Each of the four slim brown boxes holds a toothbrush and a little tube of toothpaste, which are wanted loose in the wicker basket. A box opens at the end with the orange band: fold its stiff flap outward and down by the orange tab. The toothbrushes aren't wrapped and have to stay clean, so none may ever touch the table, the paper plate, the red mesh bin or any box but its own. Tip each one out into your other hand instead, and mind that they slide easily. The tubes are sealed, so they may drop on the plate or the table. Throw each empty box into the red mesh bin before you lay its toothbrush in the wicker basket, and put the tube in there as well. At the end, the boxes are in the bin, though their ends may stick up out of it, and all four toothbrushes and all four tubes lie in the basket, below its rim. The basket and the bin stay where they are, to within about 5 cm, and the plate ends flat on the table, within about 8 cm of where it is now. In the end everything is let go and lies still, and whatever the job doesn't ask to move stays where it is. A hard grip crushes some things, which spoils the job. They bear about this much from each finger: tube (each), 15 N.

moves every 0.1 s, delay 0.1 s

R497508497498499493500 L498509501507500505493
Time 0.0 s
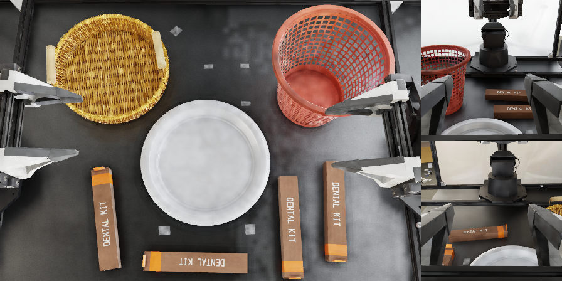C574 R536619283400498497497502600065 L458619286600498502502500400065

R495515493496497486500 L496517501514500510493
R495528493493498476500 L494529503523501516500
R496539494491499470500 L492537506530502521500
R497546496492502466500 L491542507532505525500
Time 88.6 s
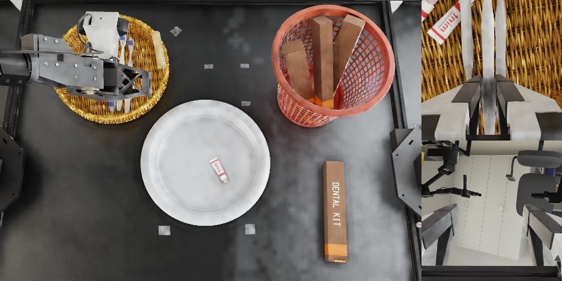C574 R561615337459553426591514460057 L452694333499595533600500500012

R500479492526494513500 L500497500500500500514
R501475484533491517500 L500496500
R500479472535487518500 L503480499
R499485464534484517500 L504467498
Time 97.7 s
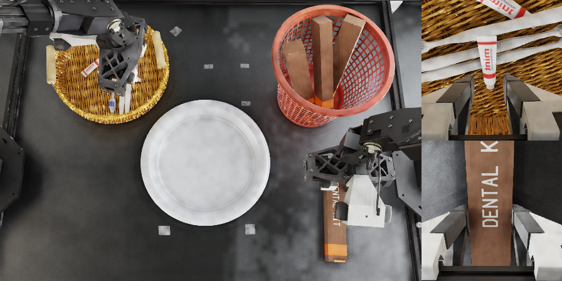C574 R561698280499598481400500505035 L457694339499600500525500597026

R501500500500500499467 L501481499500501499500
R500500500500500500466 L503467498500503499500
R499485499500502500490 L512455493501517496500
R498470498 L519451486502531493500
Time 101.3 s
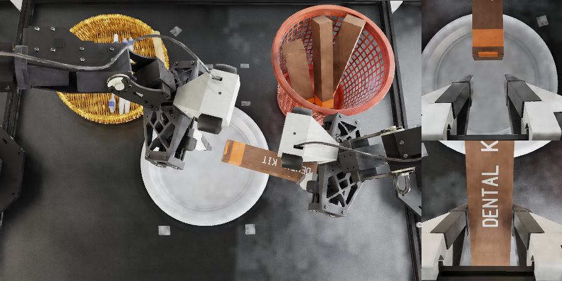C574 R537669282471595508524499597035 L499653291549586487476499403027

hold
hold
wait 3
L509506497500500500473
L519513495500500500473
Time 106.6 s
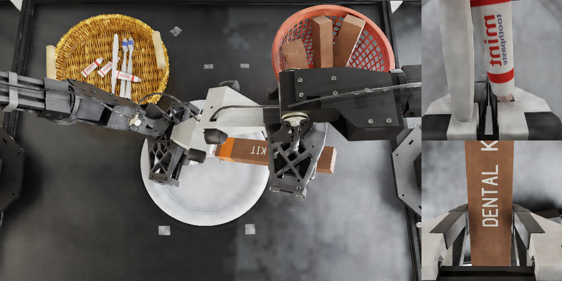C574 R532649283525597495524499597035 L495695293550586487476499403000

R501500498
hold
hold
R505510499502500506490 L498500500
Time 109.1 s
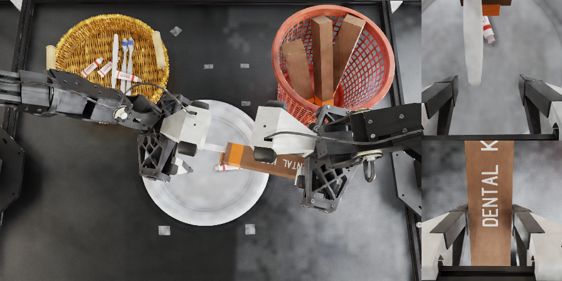C574 R538665282494600503524499597035 L491686293550586487476499403056

L506472499
L517475498
L526483494
L531487490
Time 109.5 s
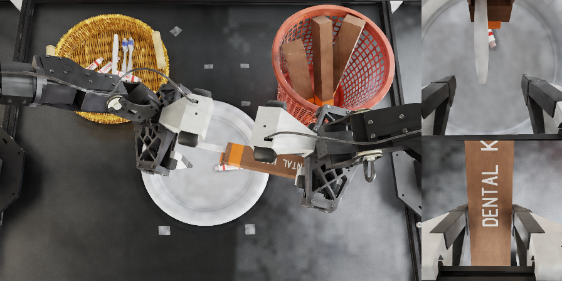C574 R538664282494600503524499597035 L493677294549586487477499403059

L528494490
L523497492
L514500495
L508501496
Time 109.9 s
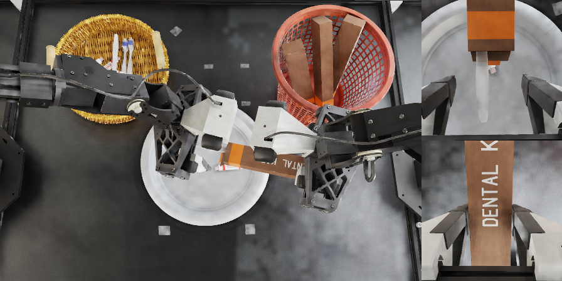C574 R538664282494600503524499597035 L500674292550586487476499403059

L505501496
L504501496
L504501497
L504501497
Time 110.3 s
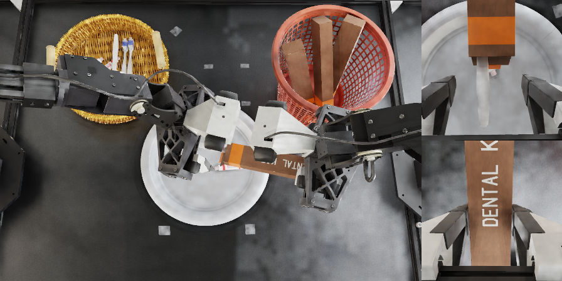C574 R538664282494600503524499597035 L501674292549586487476499403059

L503500497
L502500498
hold
hold
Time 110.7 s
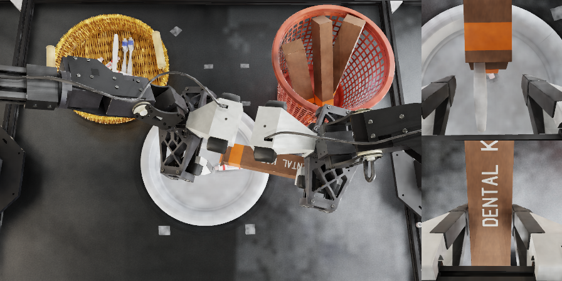C574 R538664282494600503524499597035 L502674291549586487476499403059

hold
hold
L501500501500500500460
L501500503500500500460
L500500503500500500460
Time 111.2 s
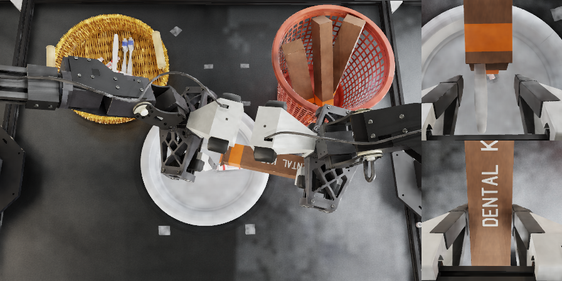C574 R538664282494600503524499597035 L502674291549586487476499403036

L500500504500500500474
L501499505500500500488
L501500505500500500490
L500500504500500500490
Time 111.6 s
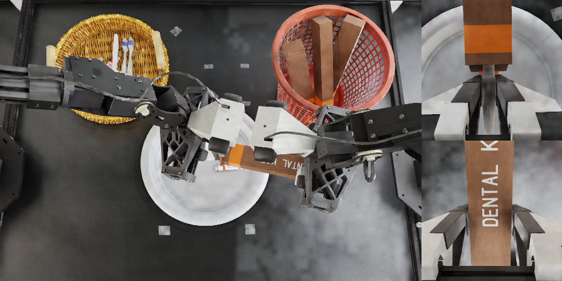C574 R538664282494600503524499597035 L502674291549586487475499403010

L500499504500499499490
L500500504
L499500504
R506499499 L495499504
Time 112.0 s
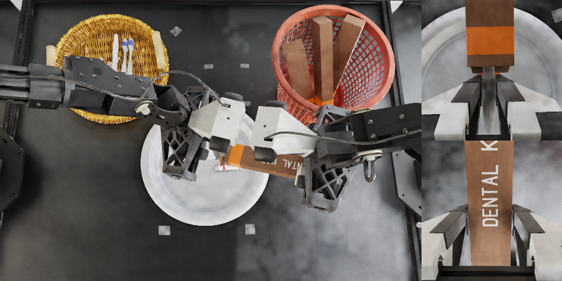C574 R538664282494600503524499597035 L503674291550586487475499403010

R511498497 L492498504
R525496493 L483499505
R535495490 L476500506
R544494488 L472502507
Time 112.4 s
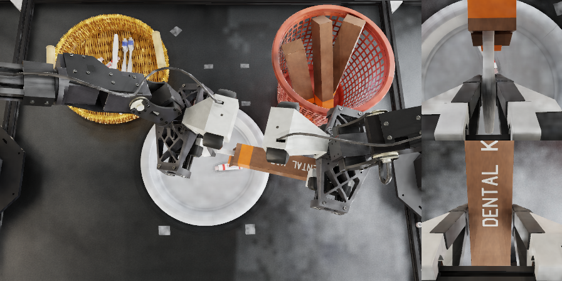C574 R544663281494600502524499597035 L499674293549586487475499403010

R547495489 L470503508
R540485499501500510490 L463498514497491503490
R532476508503502521490 L457494519495483506490
R518469519504505532490 L457493524493474507490
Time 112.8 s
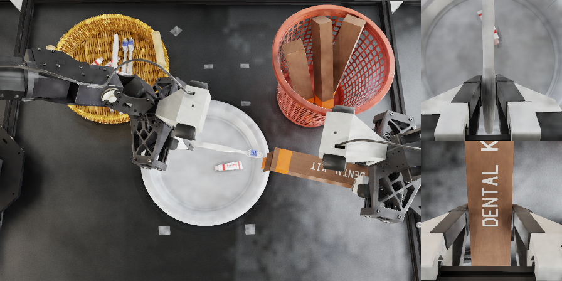C574 R559658278485599503525501597035 L489674297549586488481497402010

R507468525504506537490 L459494525493470508490
R500466531505508539490 L461496525494468509490
R497464534505509539490 L463496524495468508490
R495465540508512537490 L465498524496468507490
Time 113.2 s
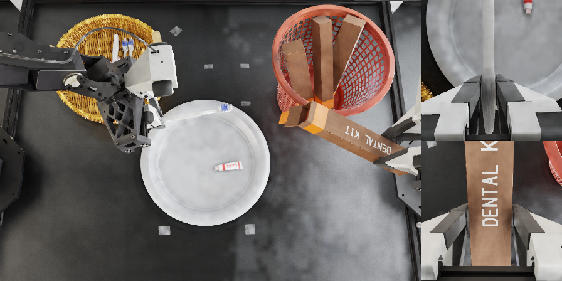C574 R562645287442581509530511595035 L476670306544590498521488403010

R494466546510516535490 L466498524497467506490
R495474554514520528490 L466500524497466506490
R496481561517524522490 L466502524498467507490
R496495569518527510490 L467505524499467506490
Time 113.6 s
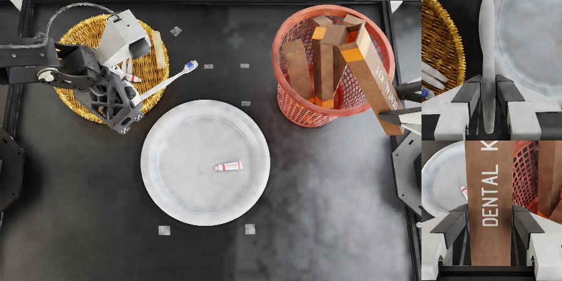C574 R560634300419552526540517590035 L466668313538592509557485419010

R497507572518527500490 L467508523500466507490
R497516561513521493490 L468511522501466507490
R497519547508514491490 L468514522502467508490
R496515526504506492490 L469519522503467508490
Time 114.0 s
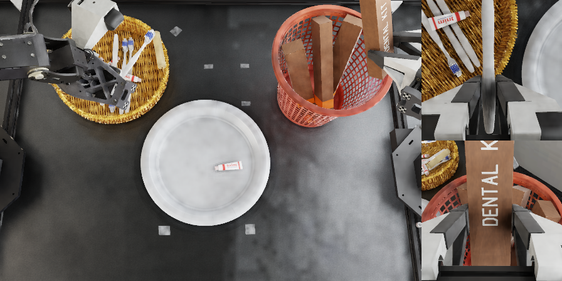C574 R560633326430536562568505573035 L455669322524594524590488457010

R497510512502502495490 L469524521504467510490
R497506504500500497490 L474523517504474510490
R498506502499500497490 L478521513504481509490
R498506503499500497490 L485514507502490506490
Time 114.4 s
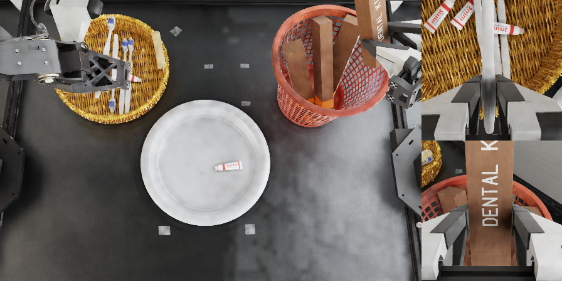C574 R559635330433536565570501571035 L447675329506594533600495494010

R498506503500501497490 L490509503501496505490
R499503503 L493507501501499504490
R499502501 L494506501501500503490
R498501499 L494505500
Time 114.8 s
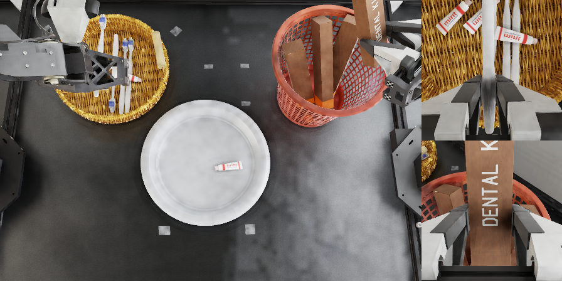C574 R559636331435537566571499570035 L445676330502594534600498501010

L495505501
L496504500
L497503500
L499502500
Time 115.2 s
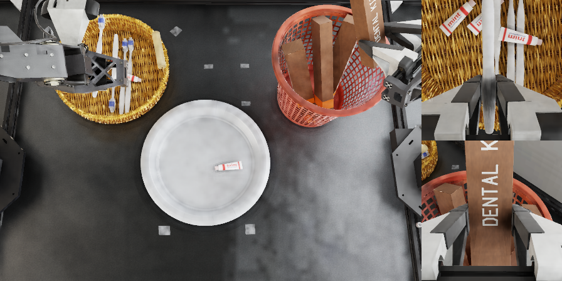C574 R559637331435538566571499570035 L444677330500594535600500500010

hold
hold
hold
hold
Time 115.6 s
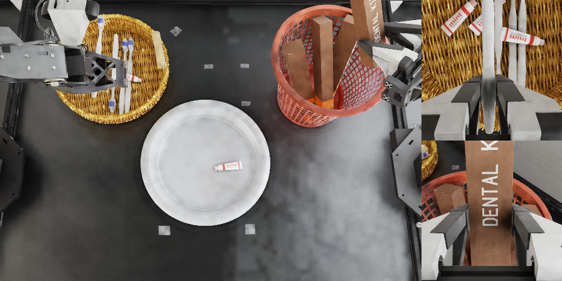C574 R559636331435537566571499570035 L444678330500594535600500500010

R500500500500500500524
R500501500500500500524
R501500499500500500520
R502499498
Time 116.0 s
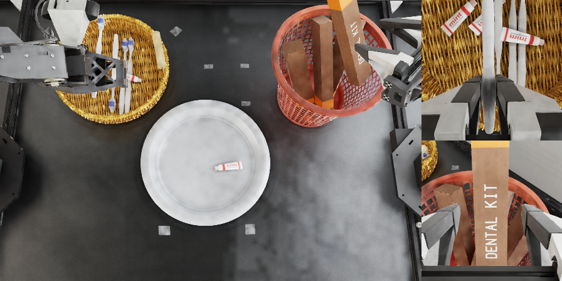C574 R559636331435537566571499570056 L444678330500594535600500500010

R506494494 L500511499
R509490491 L500522500
R513484486 L500534500
R516477483 L500539500
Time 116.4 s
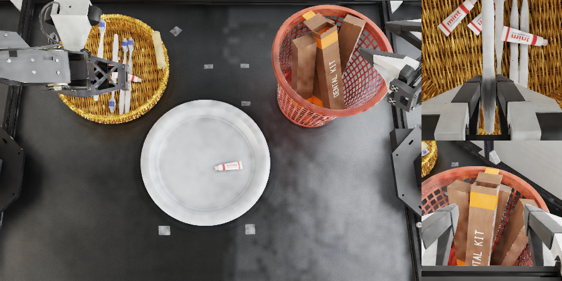C574 R561636329436538566571499570057 L444683330500594535600500501010

R511482488 L500533500
R505488495 L500524500
R503493502 L500512500
R502493502 L499505500
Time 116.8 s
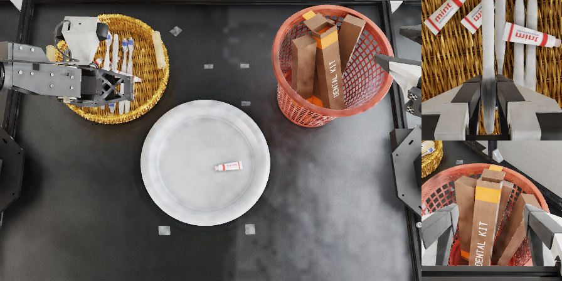C574 R564632324435539565570499571057 L444693330500594535600500500010

R502494502
R501493502
R500496501
R500497501
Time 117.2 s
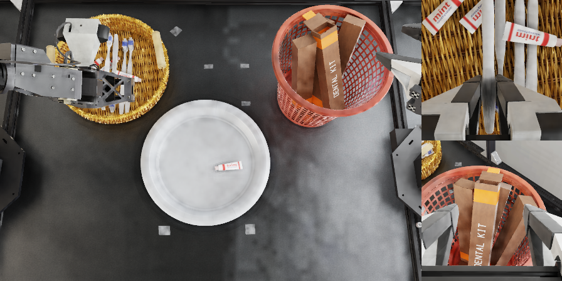C574 R565631325435538566571499571057 L444694330500594535600500500010

hold
hold
hold
hold
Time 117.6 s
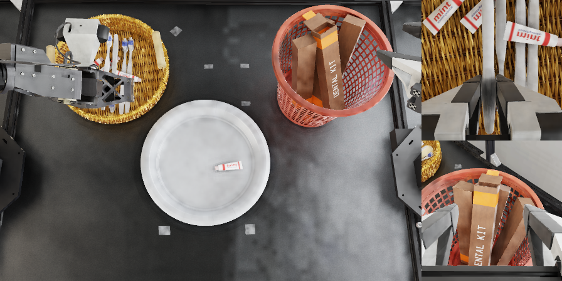C574 R565631325435537566571499570057 L444694330500594535600500500010

hold
R494501489495495501500 L500499500500500500518
R488502478491491502500 L501498500500500500518
R479504462484486501500 L501497500500499500514
R472505449479482500500 L501496500
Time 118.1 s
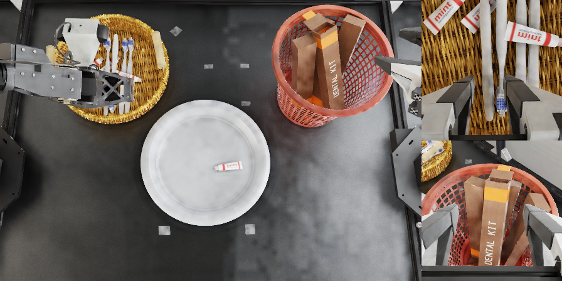C574 R562631321431541559567505574057 L444694330500594535600500500026

R470511444476483495500 L503482499500501500500
R470515444475485491500 L504469499
R472521445476489485500 L519460491498511503500
R473525447477491482500 L532458483496520506500
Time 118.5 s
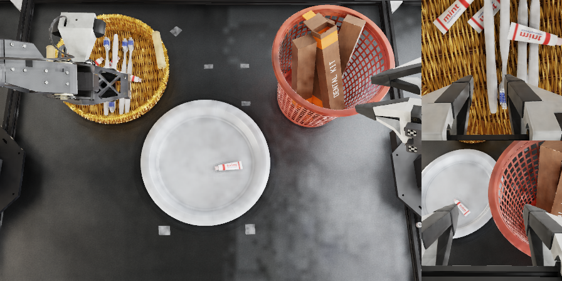C574 R554633304424556534553522582057 L443690330499594535600501500027

R475531448478494479500 L545469473494527508500
R478534451479497477500 L550482469492530509500
R479536452480499476500 L553493467492531509500
R480536452480501475500 L554497467492531508500
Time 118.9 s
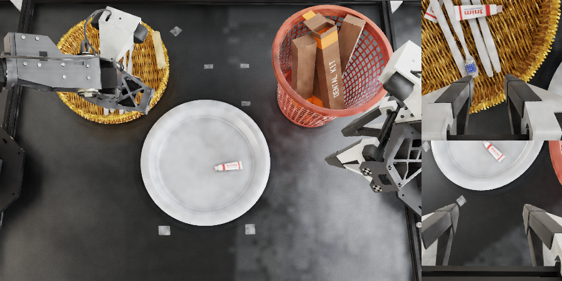C574 R543645285443582509555531577057 L457679322497596527593512466027

R483530460484501480500 L555499466492531507500
R488523468487502485500 L556499465491531506500
R494511481493501492500 L556498465491531504500
R499503489497499497500 L556497464491531503500
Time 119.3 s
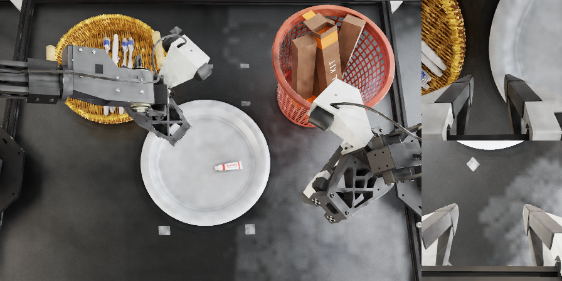C574 R537656273464593494565529570057 L474680311496598518571516431027

R502499494 L556498464491531502500
R502498495 L556498463490531501500
R502498496 L556503464490531498500
R502498496 L555508464490530497500
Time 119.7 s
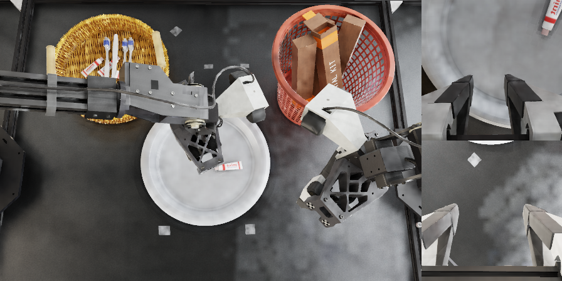C574 R537656272465594493565529570057 L492682299496600508538509408027

R502498497 L541517473493521497500
R502498498 L527524482496513496500
R501498500 L516523489498506496500
L512519494498503496500
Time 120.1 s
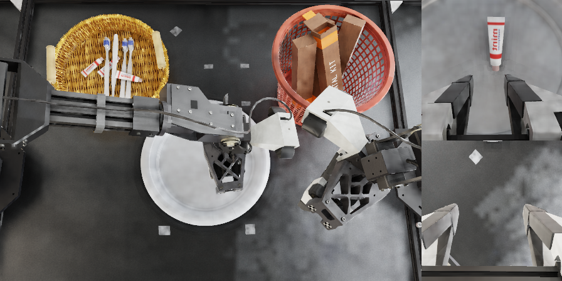C574 R537656271465594493565530570057 L503692292497600501516502401027

L508513495499502497500
L506511495
L504506496
L503503496
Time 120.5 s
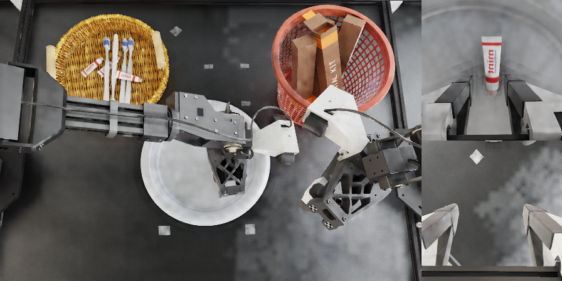C574 R537656271465593492565530570057 L505699291498600500515501401027

L503499496
L504497496
L504497496
L504497496
L504497496
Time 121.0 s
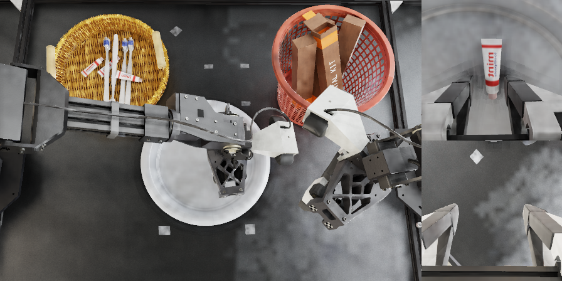C574 R537656271465593492565530570057 L505700291498600500515501401027

L504497496
L504497496
L504497496
L504497496499501498481
L504498496499501498481
L504498495499501498490
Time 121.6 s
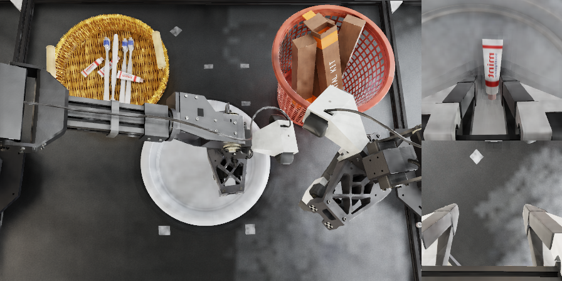C574 R537656271465593492565530570057 L505700292498600501515501401019

L503497491
L503497492
L503497492
L501484493
L500470493
L485454502500499500500
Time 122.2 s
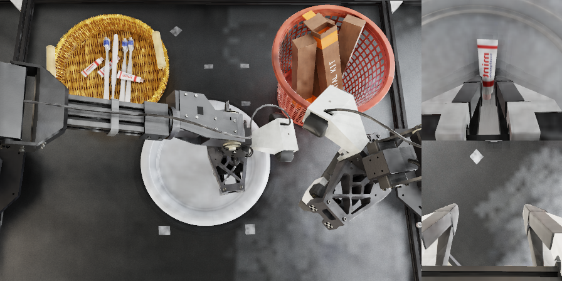C574 R537656271465593492565530570057 L505699292498600500515501401010

L472441513500497499500
L459444525500494499500
L450454534500492499500
L444463538500491499500
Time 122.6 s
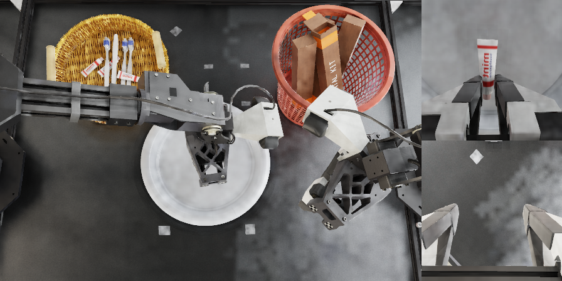C574 R537656271465593492565530570057 L493685296495600500519501402010

L443467537500490498500
L446472541501487497500
L449477545501485496500
L456486553501483497500
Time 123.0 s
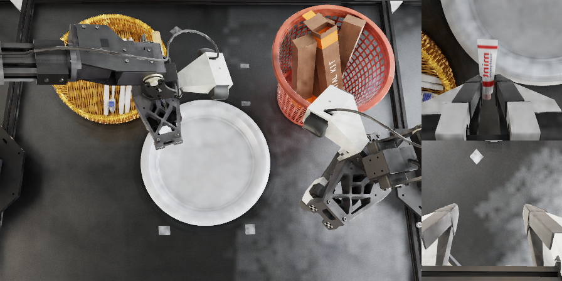C574 R537656271465593492565530570057 L475676307495600499530500405010

L463492559501481498500
L469498563501480498500
L472501565501480498500
L475508564501482498500
